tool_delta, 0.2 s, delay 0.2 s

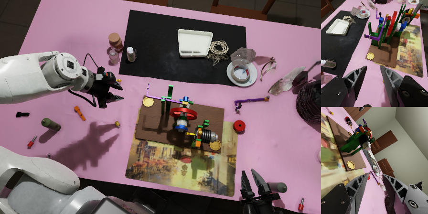R 319 810 27, -19 14 97, 50 -84 22, 34. L -154 755 313, 54 84 7, 12 0 -99, 33. Camera 960, 0 95 33, 100 0 0

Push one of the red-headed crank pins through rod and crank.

R467493456487488519499 L500500500500500500501
